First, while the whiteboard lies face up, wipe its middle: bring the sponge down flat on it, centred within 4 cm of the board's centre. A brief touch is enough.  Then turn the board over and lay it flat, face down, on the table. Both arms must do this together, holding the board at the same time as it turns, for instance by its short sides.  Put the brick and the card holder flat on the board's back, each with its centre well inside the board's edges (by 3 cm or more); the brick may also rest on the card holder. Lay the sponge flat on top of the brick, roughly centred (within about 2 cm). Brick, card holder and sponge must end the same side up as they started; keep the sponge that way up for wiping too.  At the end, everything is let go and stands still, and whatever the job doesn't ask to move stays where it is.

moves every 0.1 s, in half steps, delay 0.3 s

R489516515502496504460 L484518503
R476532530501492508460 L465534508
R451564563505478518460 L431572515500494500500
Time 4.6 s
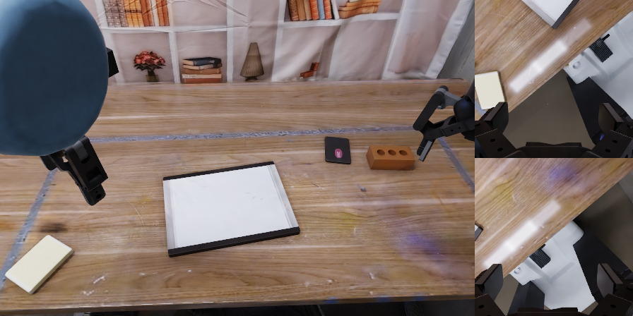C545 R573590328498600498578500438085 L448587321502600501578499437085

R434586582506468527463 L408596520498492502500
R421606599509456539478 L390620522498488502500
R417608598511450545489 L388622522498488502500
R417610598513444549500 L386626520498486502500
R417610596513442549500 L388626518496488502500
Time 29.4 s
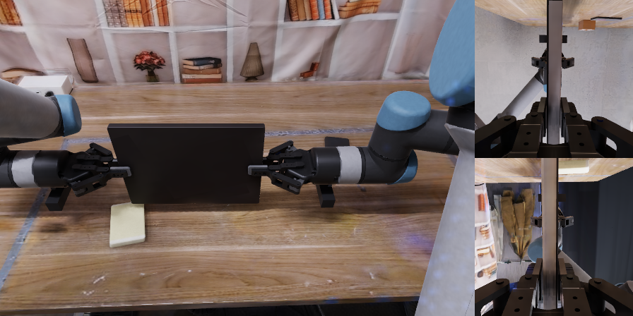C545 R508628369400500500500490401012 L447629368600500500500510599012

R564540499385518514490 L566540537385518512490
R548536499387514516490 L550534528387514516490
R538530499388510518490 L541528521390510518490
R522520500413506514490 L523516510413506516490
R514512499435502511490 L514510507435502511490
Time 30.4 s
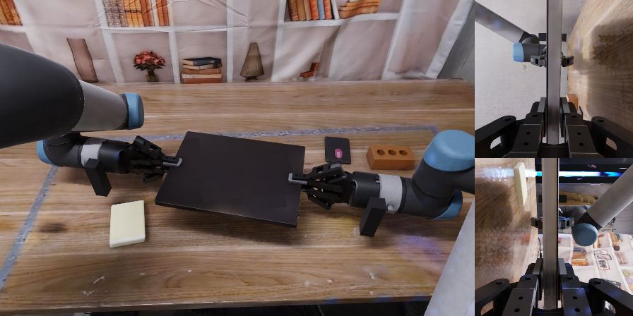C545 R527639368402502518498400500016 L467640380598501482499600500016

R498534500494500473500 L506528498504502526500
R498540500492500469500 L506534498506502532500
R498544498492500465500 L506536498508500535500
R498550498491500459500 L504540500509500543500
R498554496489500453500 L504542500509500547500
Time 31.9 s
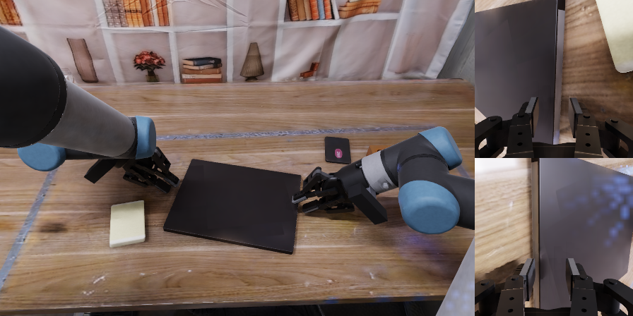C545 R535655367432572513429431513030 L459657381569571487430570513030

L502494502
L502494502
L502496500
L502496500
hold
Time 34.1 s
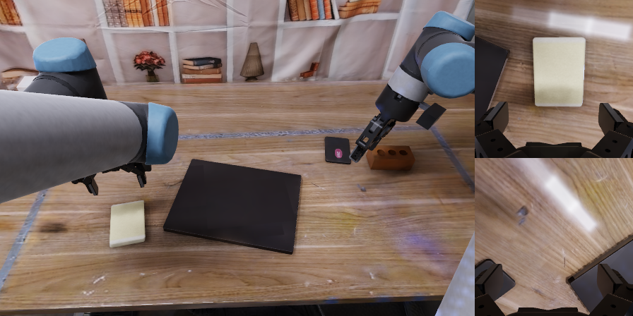C545 R571639391474596489446476419085 L439641361500600500402501478084

R586508564520442475500
R563514549513460483500
R530514524507484492500
R513506513502492496500
hold
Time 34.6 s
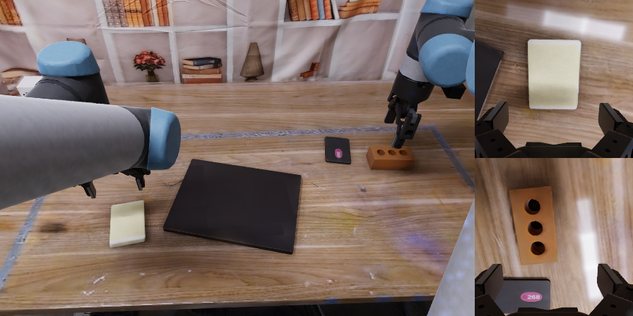C545 R590639404498600498489498401085 L439641361500600501402500478084

hold
hold
hold
R508516505500498500483 L500520494
R518532505500498500483 L503538488
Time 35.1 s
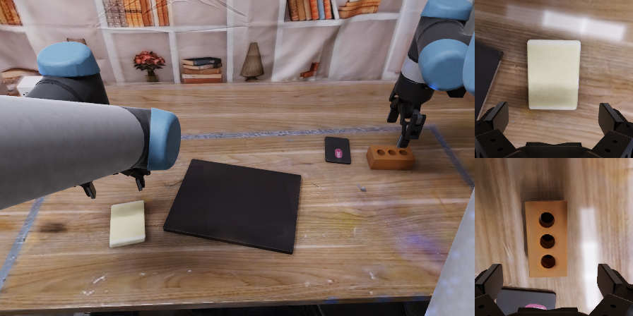C545 R592640406500600500495500400085 L439641361500600501402500478084

R522568506500496500484 L505574482
R518590503 L507596480
R508590503 L505594486
R504570500 L502574494
R500544498 L502546500
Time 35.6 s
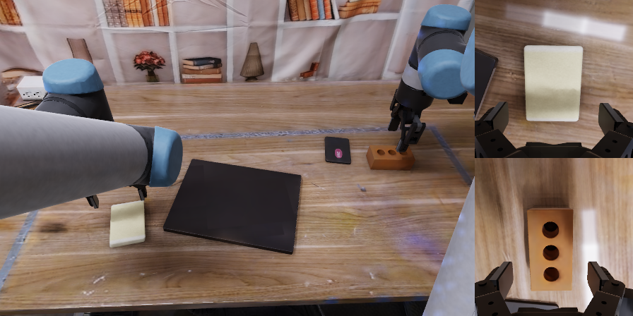C545 R595647407501600500496500400068 L439649359500600501402500478084

R500532496 L502534500
R500516498 L502514500
R500508498 L500506500
hold
hold
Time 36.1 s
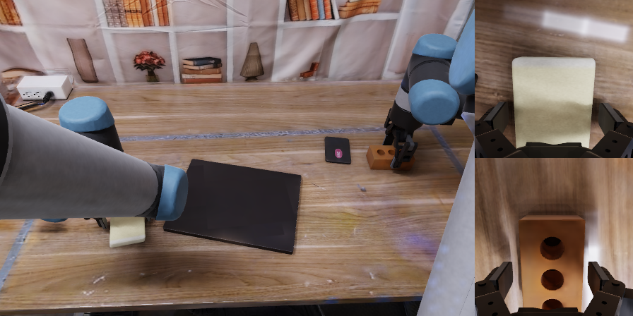C545 R596659407501600500497500400068 L440663358500600500402500478084

hold
R500500498500500502460 L500500500498500500460
R502498498500500500460 L500500500498500500460
R502498498500500500460 L502500500500500500460
R500498500500500500460 L500498500500500500460
R500498500500500500460 L500498500500500500460
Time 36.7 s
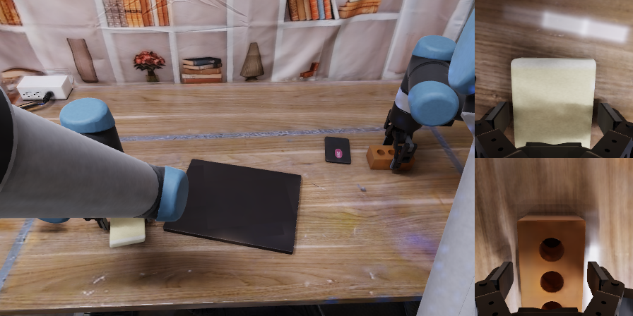C545 R596660407500600500497500400060 L440663357500600500402500478075

R498498500500500500460 L500498500500500500460
R500498500500500500460 L502498502502500500460
R500498500500500500460
hold
hold
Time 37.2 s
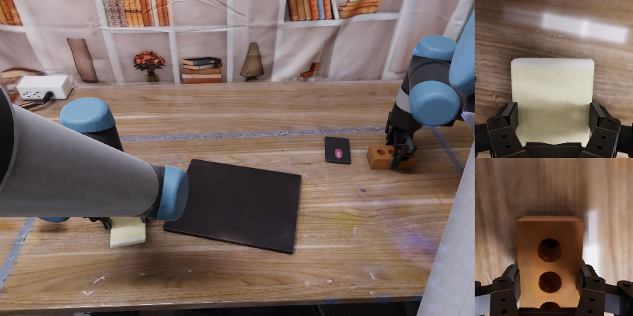C545 R596660407500600500497500400045 L440663357500600500402500478062

hold
R492478497500498500490 L500480500
R486458497500494500490 L500462500
R441442486502482500490 L472428500
R399444477502472500490 L446412498
R360454464502460500490 L408418497
R352464463500454500490 L392440496
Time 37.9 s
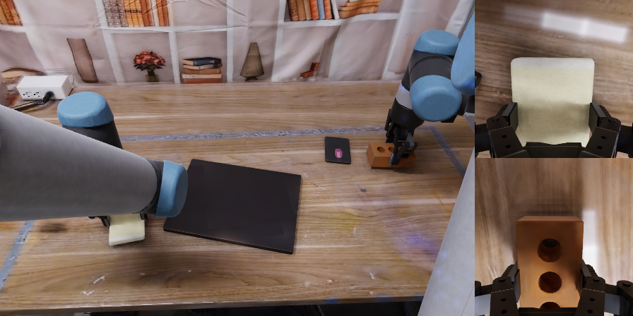C545 R594656406500600499499499400045 L439659357500600500402500478062

R349476459500446500490 L402466497
R346480461500444500490 L426478497
R347486459500440500490 L464492499
R346488461500438500460 L482496501
R347492459500436500460
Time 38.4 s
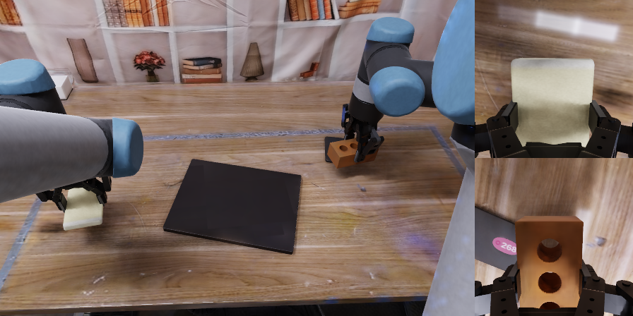C545 R564647398500600500532500405044 L421645356500600500402500478062

R347494459500436500460
R347498457500436500490
R347500459500438500490
R346508461500442500490
R346510461500446500490
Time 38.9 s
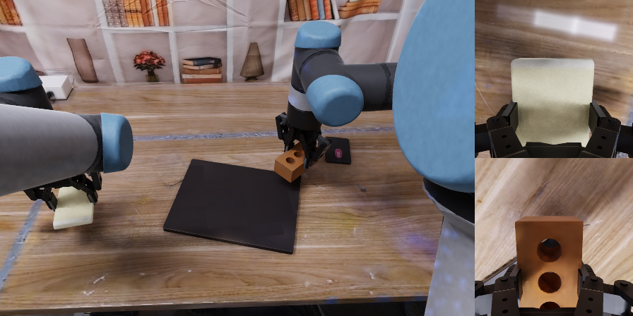C545 R530645389500600500572500431042 L417644356500600500402500478062

R350520461500452500490
R352526461500456500490
R388538472500468500490
R419544480500478500490
R465540491500490500490
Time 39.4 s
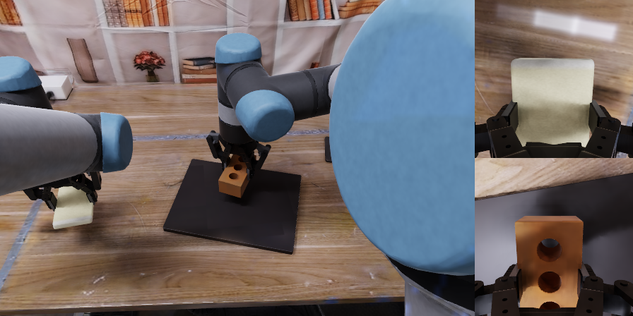C545 R496647380500600500594500467042 L417644356500600500402500478062

R482534497
R498520502 L500492500
R500514502 L500484500
R500506502500500500540 L508468503500502500490
R500506502500500500540 L516458505500504500490
